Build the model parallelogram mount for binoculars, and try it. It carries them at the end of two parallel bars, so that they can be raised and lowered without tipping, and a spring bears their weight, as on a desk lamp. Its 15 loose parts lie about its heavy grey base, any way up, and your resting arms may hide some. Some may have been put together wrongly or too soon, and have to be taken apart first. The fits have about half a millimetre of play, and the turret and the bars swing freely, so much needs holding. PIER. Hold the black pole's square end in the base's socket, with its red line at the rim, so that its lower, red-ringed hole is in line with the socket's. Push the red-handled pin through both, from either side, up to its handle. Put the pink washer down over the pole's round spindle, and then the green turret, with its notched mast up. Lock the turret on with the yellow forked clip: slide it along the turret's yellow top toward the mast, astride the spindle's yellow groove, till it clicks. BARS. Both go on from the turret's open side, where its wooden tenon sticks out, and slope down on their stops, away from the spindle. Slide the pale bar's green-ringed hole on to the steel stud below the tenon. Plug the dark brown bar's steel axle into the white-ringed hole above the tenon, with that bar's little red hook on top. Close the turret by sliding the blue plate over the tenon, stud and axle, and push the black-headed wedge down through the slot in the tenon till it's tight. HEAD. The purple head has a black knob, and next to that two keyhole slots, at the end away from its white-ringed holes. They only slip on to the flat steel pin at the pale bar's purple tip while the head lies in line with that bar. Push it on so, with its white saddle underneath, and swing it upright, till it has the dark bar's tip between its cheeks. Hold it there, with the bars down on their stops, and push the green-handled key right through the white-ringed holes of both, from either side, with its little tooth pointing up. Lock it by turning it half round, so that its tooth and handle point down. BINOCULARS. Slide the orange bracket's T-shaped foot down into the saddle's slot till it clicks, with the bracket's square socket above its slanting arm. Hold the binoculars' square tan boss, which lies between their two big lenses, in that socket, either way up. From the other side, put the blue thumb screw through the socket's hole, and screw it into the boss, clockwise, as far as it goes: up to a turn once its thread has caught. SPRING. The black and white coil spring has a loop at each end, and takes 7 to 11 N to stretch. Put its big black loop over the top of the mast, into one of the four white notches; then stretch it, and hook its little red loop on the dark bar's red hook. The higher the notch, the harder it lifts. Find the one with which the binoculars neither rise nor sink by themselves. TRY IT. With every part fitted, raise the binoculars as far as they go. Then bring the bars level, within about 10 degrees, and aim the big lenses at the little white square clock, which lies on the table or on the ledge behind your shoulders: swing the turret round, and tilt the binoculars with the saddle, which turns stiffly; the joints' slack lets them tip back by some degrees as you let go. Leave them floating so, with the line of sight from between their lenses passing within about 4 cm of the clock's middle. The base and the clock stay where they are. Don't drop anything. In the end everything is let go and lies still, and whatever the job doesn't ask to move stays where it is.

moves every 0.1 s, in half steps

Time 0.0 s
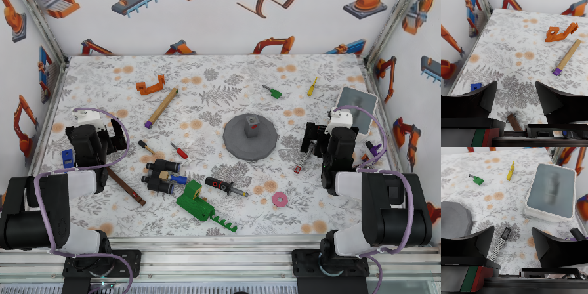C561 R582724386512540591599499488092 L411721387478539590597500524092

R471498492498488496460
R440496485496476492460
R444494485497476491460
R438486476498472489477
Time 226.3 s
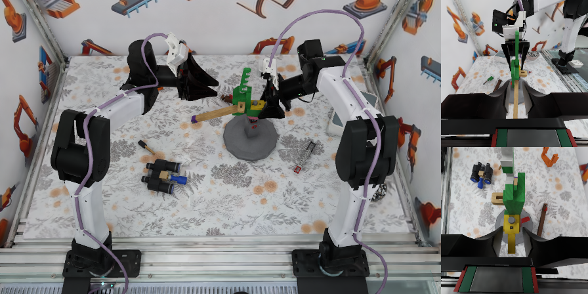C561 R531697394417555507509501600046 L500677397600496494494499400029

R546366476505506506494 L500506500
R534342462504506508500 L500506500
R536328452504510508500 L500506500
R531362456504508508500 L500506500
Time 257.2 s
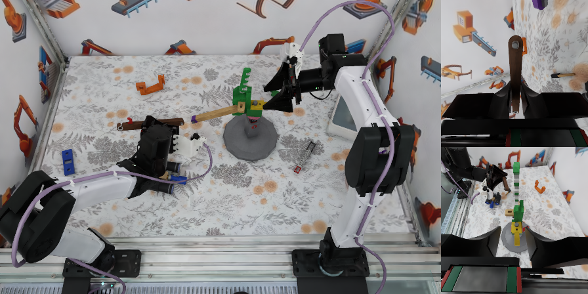C561 R532682392405529508509504600059 L452701386500535594494594466018

R516530516507496505500
R507514507505496503500
R504516498
R502516490
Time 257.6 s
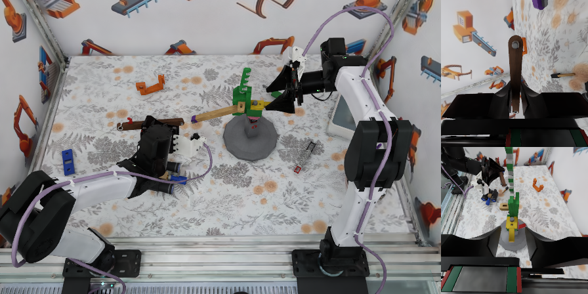C561 R534686394405529508508500600059 L452701386500535594494594466018

R502520487
R504520488
R503514492
R502512494
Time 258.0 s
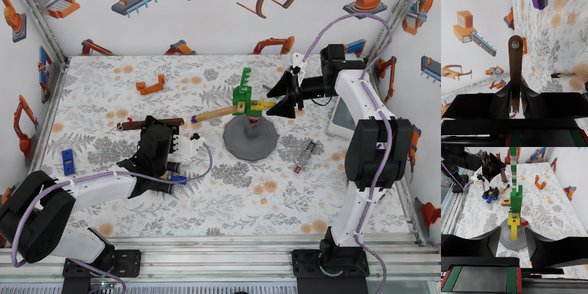C561 R535690393405529507508502600059 L452701386500535594494594465018

R502512494
R502512494
R500506497
hold
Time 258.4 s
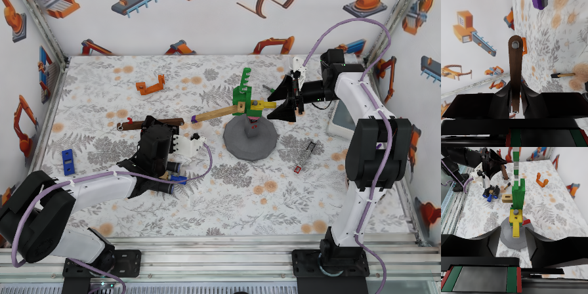C561 R535693392405529506508503600059 L452701386500535594494594465018

R497496500
R497494500
R497494500
R498496499
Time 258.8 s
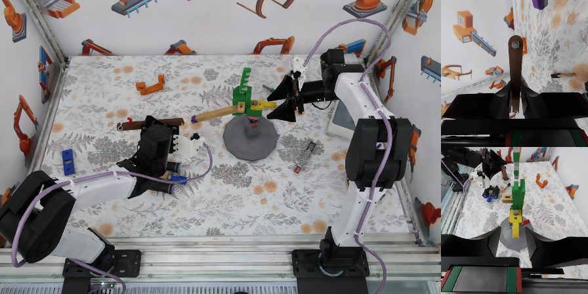C561 R535692392404528506507502600059 L452701386500535594494594465018

hold
hold
hold
hold
R485506504501502498500
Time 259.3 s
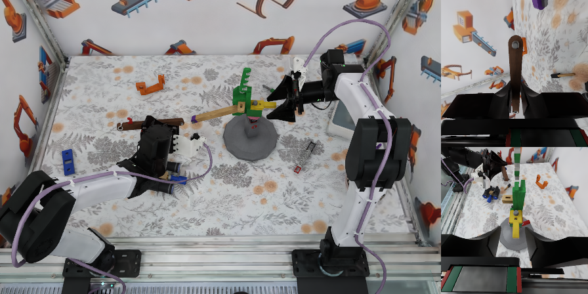C561 R535693392404528506507502600059 L452701386500535594494594465018

R470514508502504497500
R471510507
R466496510505504496500
R467484516511504495500
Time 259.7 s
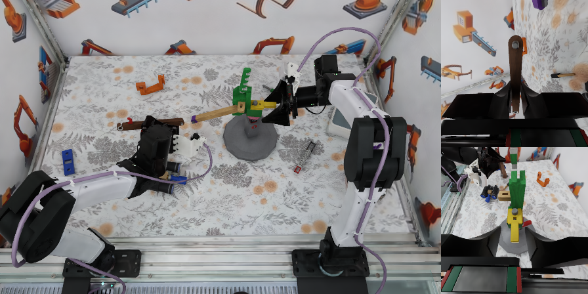C561 R532698392404527507508504600059 L452701386500535594494594465018

R469488513510506492500
R475488512507506493500
R478486511507506493500
R480486511506506495500
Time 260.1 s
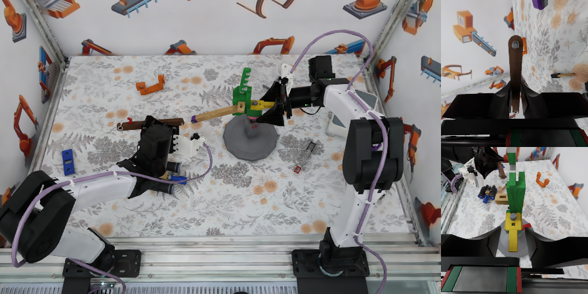C561 R529699393404527508509503600059 L452701386500535594494594465018

R481486509506504495500
R480486508506504495500
R480486508506504495500
R479488505505504493500
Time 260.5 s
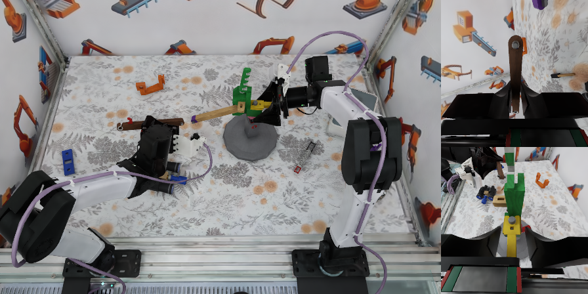C561 R526700394404527508509502600059 L452701386500535594494594465018

R484488506503504495500
R489486505503504495500
R492486504503504495500
R493486503503504495500
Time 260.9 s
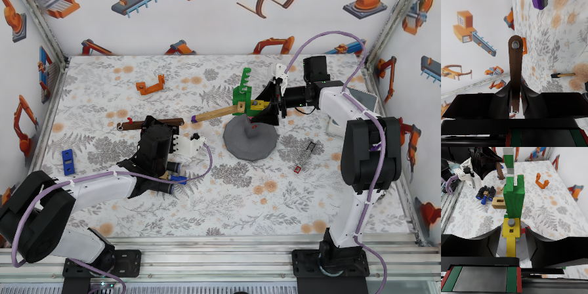C561 R525700394404527508509502600059 L452701386500535594494594465018

R493488503503504495500
R493488503503504495500
R494486501503504495500
R497486500
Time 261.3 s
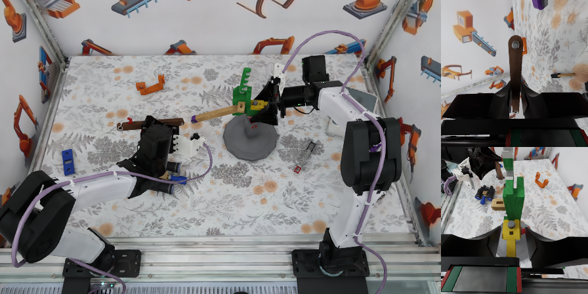C561 R525699395405529509510501599059 L452701386500535594494594465018

R499490502
hold
hold
hold
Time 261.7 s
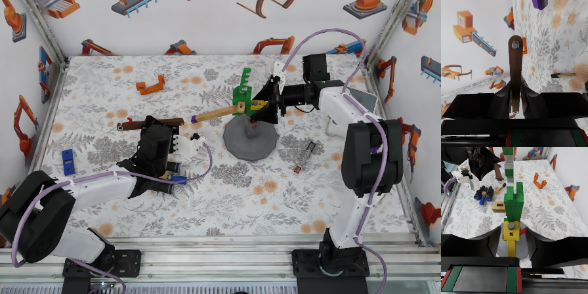C561 R525698395405530511511500599059 L452701386500535594494594465018

hold
hold
R498502499500498500460
R498502499500498500460
R498502499500498500460
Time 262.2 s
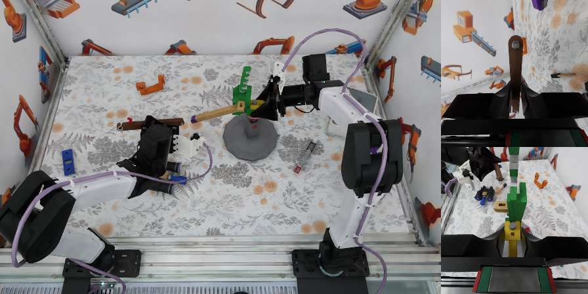C561 R525698394405530510511501599034 L452701386500535594494594465018

R500502503500500500466
R500502503500500500466
R500502503500500500466
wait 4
R500502503500510500490 L502494472507506490490
R500502503501520498490 L503490443514510480490
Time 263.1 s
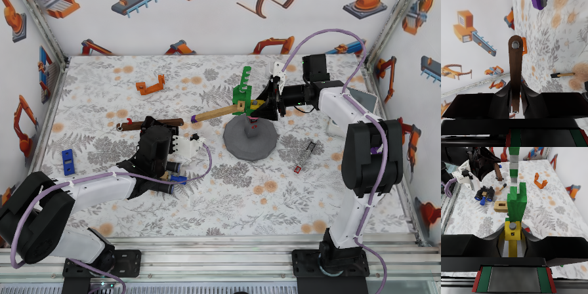C561 R525698394405530511511501599035 L452701386500534594494594466018

R502502504503520500490 L509486421521516470490
R501502506498516499490 L522478416524520463490
R501502506496510499490 L536474428525522457490
R500502503497508498490 L540472435524522456490
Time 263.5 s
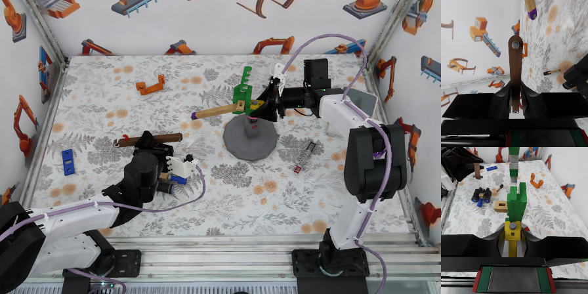C561 R525698395406529516517499599035 L454699371514522596505597477018

R500502503500506497490 L550472452524522456490
R500502503500506497490 L558472465522522454490
L573470490522520454490
L584472510521520456490
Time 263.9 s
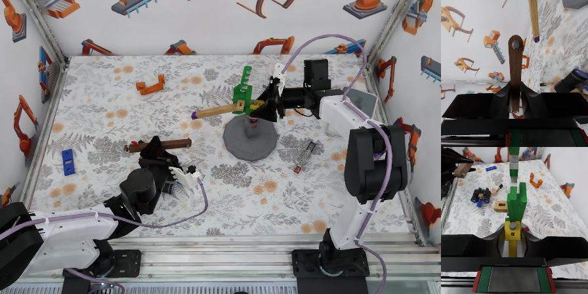C561 R525698395406529518518500598035 L462697367527509596520597485018

L573476514518518464490
L574462527517516465490
L582446540519516462490
L591448549517516465490
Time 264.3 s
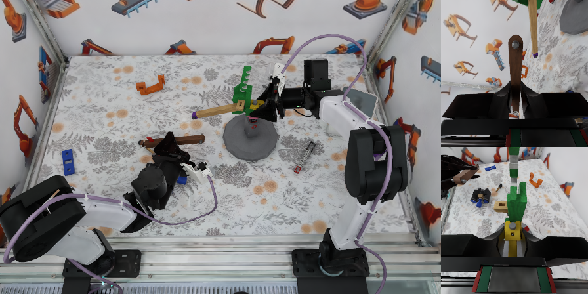C561 R525698395406529518519500598035 L472696372533501594529595489018

L587460553514516473490
L580468556512514476490
L574474559509512480490
L573480563507510483490
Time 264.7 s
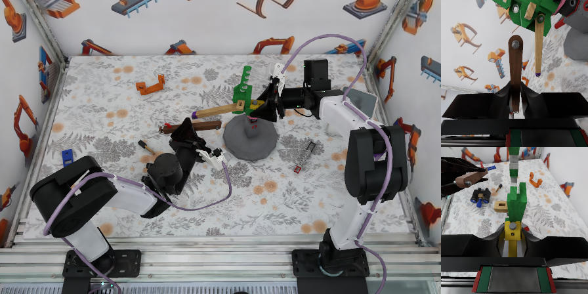C561 R525698395406529518519500598035 L483692381537493593536593492018

L568484560505510486490
L563490553502510490490
L551496543501508491490
L544504535499508494490
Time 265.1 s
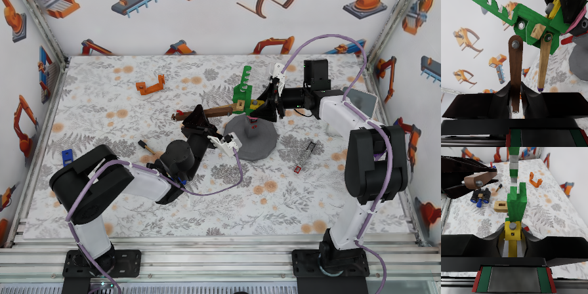C561 R525698395406529518519500598035 L491689389538488592541591495018

L539510532497508498490
L535512530497506498490
L533516526496506499490
L531522522494506501490
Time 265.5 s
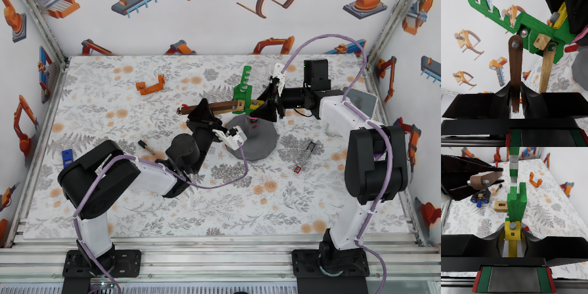C561 R525698395406529518519500598035 L494687393538486591542590496018

L528524519493506503490
L527522521493506503490
L528522519493506503490
L526522518493506503490
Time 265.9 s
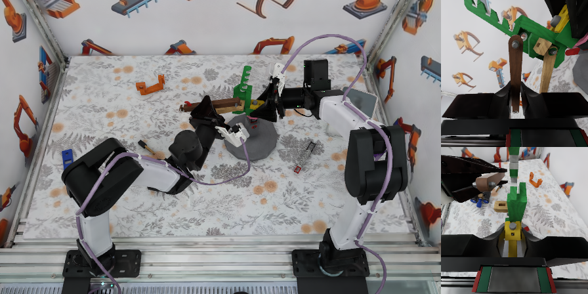C561 R525698395406529518519500598035 L496687395538486591542590496018

L522524513493506503490
L520526509493504503490
L517526507494504501490
L517524507494504501490
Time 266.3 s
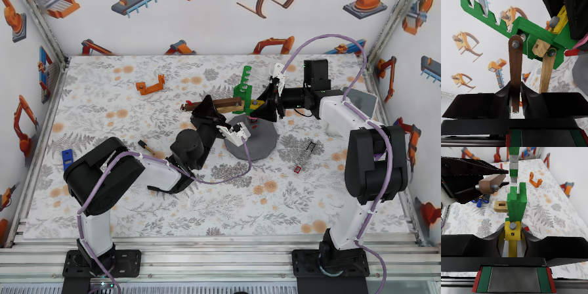C561 R525698395406529518519500598035 L496688396539487591542591495018

L515522506494504501490
L515518506494504501490
L514516505494504501490
L510514502
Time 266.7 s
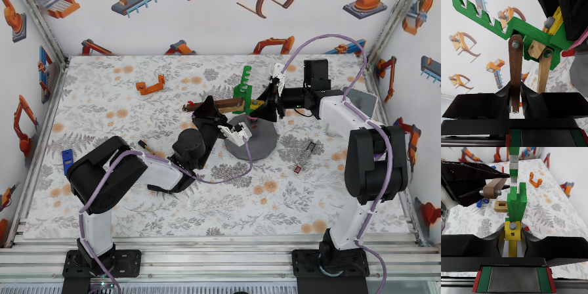C561 R525698395406529518519500598035 L498689396540488591542591494018

L507508500
L504504501
hold
hold
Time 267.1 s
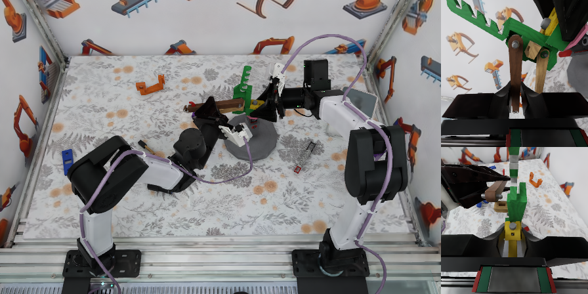C561 R525698395406529518519500598035 L498690397540489591541591492018

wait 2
L501500506
L502498511501500498490
L501498516
L497500518501500496490
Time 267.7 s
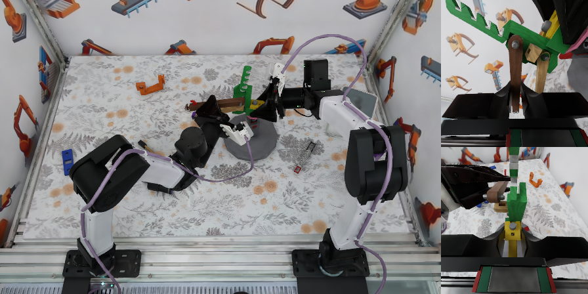C561 R525698395406529518519500598035 L499690398541489591542590492018

L496500519
L497498518
L499496512
L498498506
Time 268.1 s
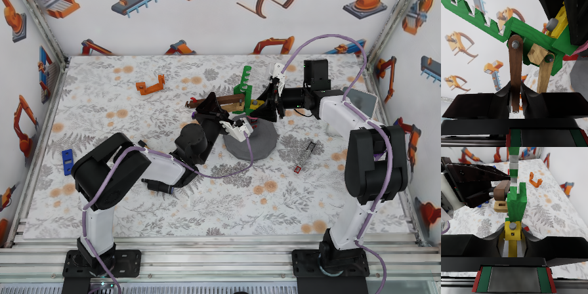C561 R525698395406529518519500598035 L499690400541488591543590492018

L498500503
L498502503
L496502502
L496502502
L496500502
L496502502
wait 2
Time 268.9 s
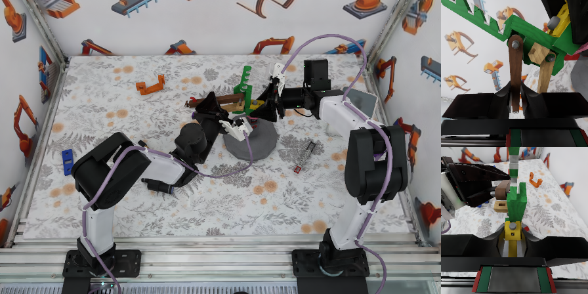C561 R525698395406529518519500598035 L499690401540488591543590492018

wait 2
L500500503
L503500507
L503498509501498498490
L504496512
L503496507
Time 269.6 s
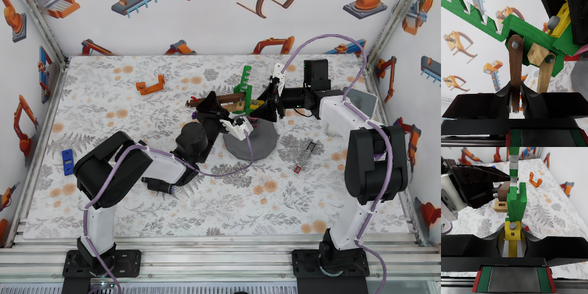C561 R525698395406529518519500598035 L499691401540488591543590492018

L501494506
L501496506
L501494506
L501494506
L501494506
L499494504
L498496503
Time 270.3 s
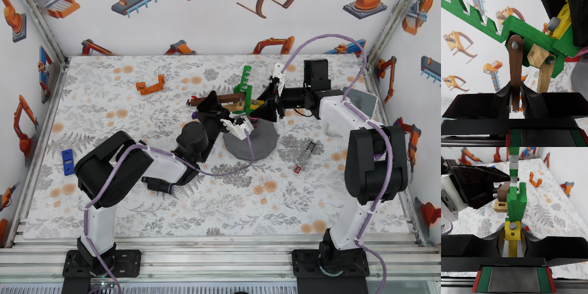C561 R525698395406529518519500598035 L500690402540488591544590492018

L498496503
L497498500
L497504498
L498504496
L498504496
L497504491
L496502485
L495500479500500500490
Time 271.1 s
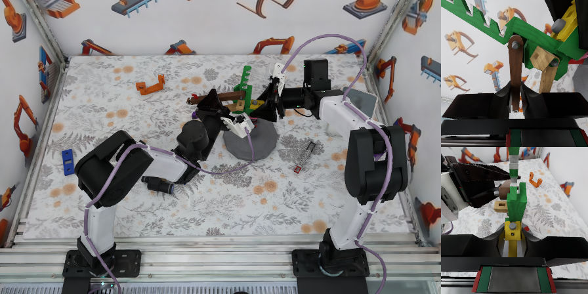C561 R525698395406529518519500598035 L500690403540487591544589493018

L495500479
L493496483
L494492484
L496492485
L496492485
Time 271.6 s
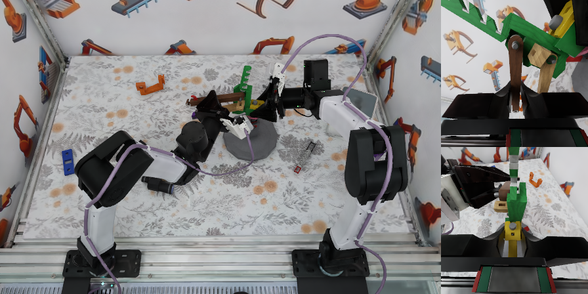C561 R525698395406529518519500598035 L499691402540488591544589493018

L496492485
L498490486
L498486489
L498480496
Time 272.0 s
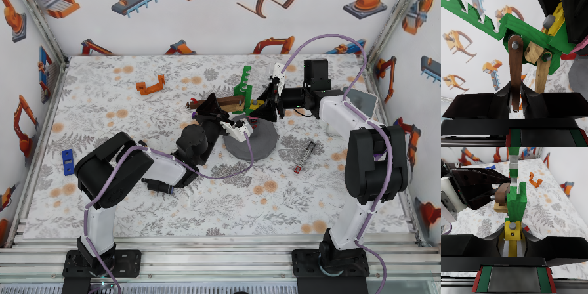C561 R525698395406529518519500598035 L499691400540488591544590492018

L497484500
L497490500
L499494502
L499496502
L499496502
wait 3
L498500503500498500490
L498502506499496502490
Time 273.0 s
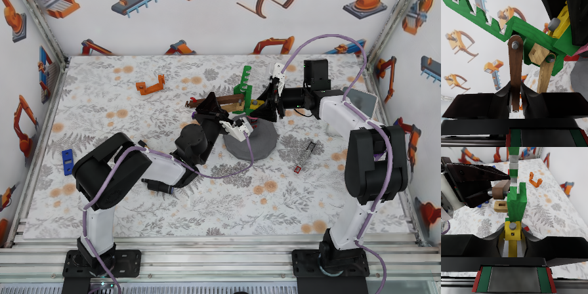C561 R525698395406529518519500598035 L499690400539487591545589493018

L499502504
L499502504
L502502504
L502502504
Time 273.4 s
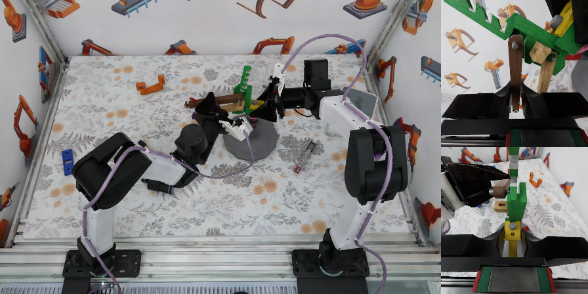C561 R525698395406529518519500598035 L498690400538487592545589494018

L505502503
L505502503
L505502503
L503500502
L503502502
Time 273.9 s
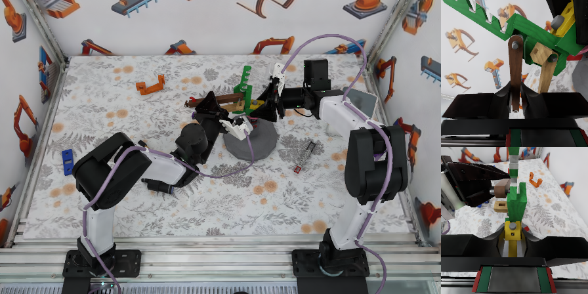C561 R525698395406529518519500598035 L498690401538488592544589494018

L502504501
L502504501
L502504501
L502504501
L502506501
L502506501
L502508501
L502506501
L502506501
L502506501
L502506501
L502508501
L502508501
L502506501
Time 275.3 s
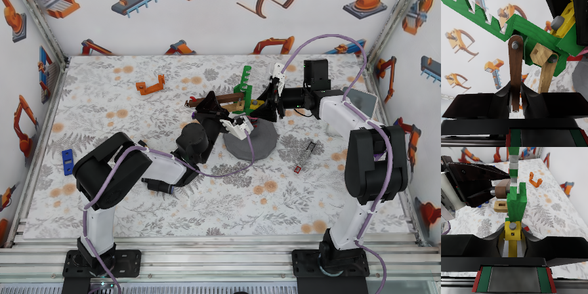C561 R525698395406529518519500598035 L499690401538488592544589494018

L502504501
L500502500
hold
L501500506
L502500511
L502500511
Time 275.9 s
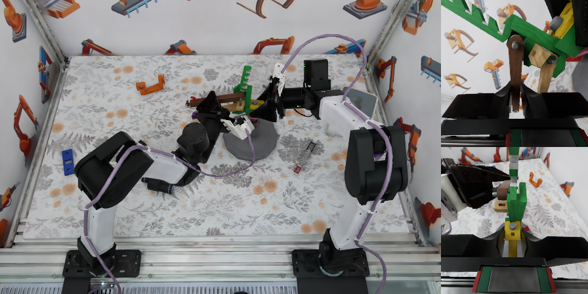C561 R525698395406530518519500598035 L499690401538488592544589494018

L503500507
L499502504
L499504502
L499504502
L499504502
L499504502
L499504502
L499504502
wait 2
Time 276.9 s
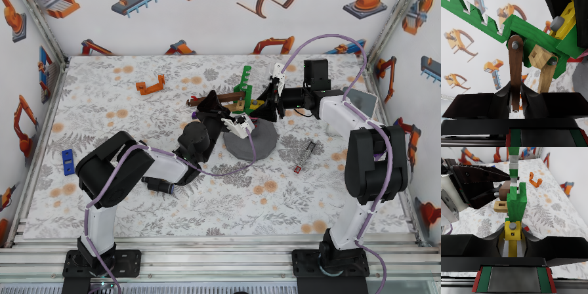C561 R525698395406530518519500598035 L499690402538488592544589494018

hold
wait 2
L501500506
L499502512500498500490
L499502516
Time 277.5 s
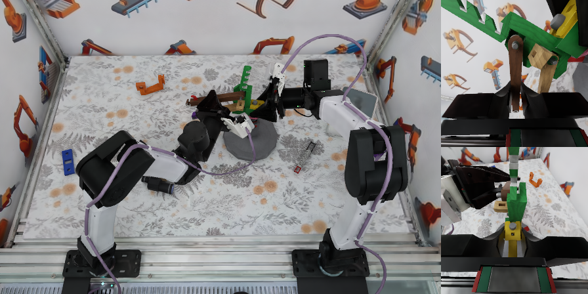C561 R525698395406530518519500598035 L499691403538488592544590494018

L499500519
L499500512
L497500508
L497500505
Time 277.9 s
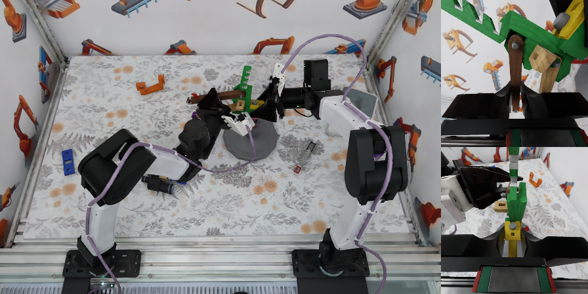C561 R525698395406530518519500598035 L500690404538488592544590494018

L497500505
L495500504
L496500502
L496500502
L496500502
L496500502
L496500502
hold
L498500503
L497500508497500500490
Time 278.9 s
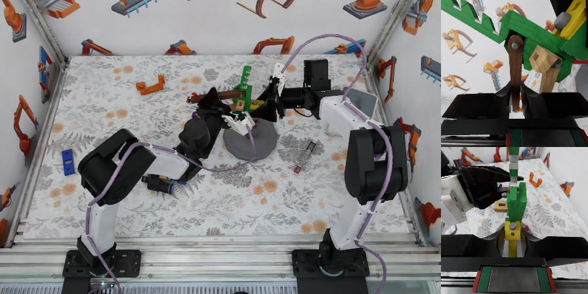C561 R525698395406530518519500598035 L500690405538488592544590494018

L498500506
L499502504
hold
hold
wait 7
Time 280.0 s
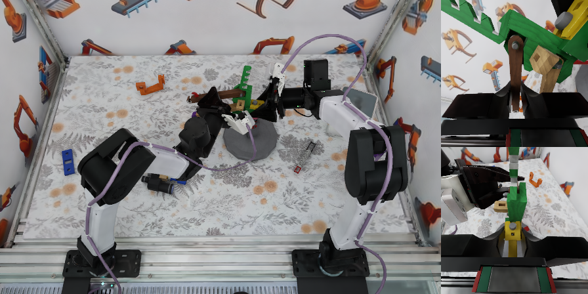C561 R525698395406530519519500598035 L500690405538488592544590493018

L499504502498500496490
L502508501497500491490
L504510501496500485490
L504512501497498483490
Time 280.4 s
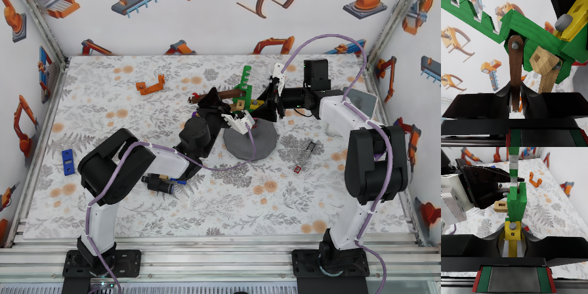C561 R525698395406530519519500598035 L500691405538489592547588491018

L504510501498498486490
L502508501500498490490
L500506500500498493490
L500504500502496494490
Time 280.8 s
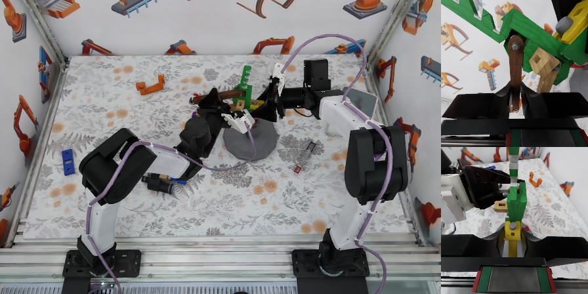C561 R525698395406530519520500598035 L501692406538489592550586490018

L500504500502496494490
L500504500503496495490
hold
hold
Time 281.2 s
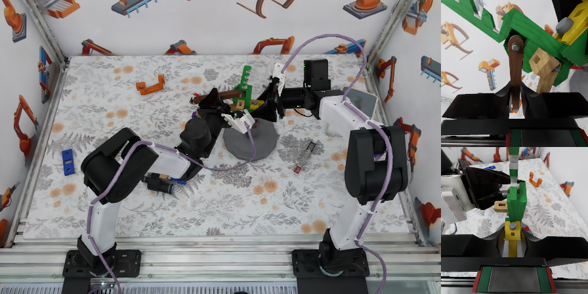C561 R525698395406530519520500598035 L501692406538487592551585490018

hold
hold
hold
hold
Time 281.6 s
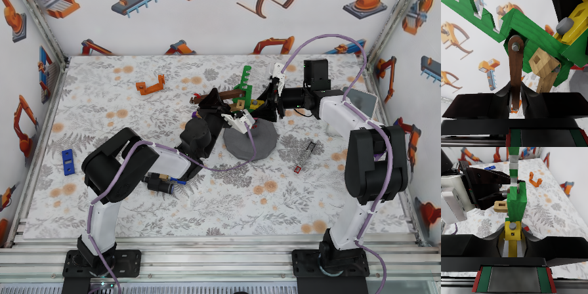C561 R525698395406530519520500598035 L501692406538487592552585491018

hold
hold
hold
hold
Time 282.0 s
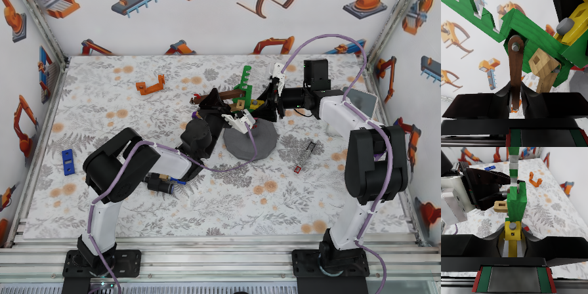C561 R525698395406530519520500598035 L501692406537486592552585492018

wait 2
L497502498497498500490
hold
L497502498496496502490
L498502496496496502490
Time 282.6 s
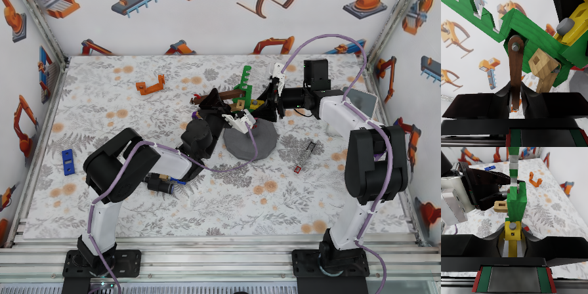C561 R525698395406530519520500598035 L501692406536486592552585492018

L497502498493494503490
L497502498493494503490
L497502498493494503490
L495502497492496504490
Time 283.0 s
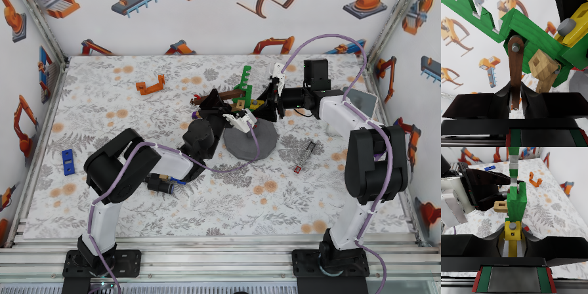C561 R525698395406530519520500598035 L501692405533487593553585493018

L497502498492496504490
L498502496495498504490
L498502496495498504490
L497502498495500504490
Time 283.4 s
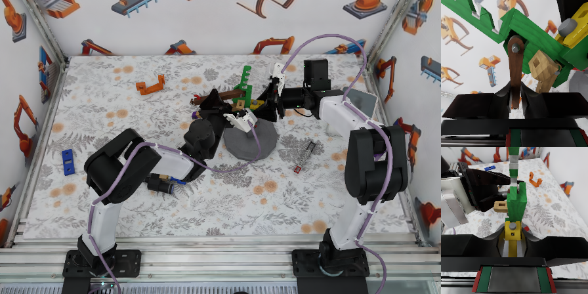C561 R525698395406530519520500598035 L501692405532488594553585492018

L497502498495500504490
hold
hold
hold
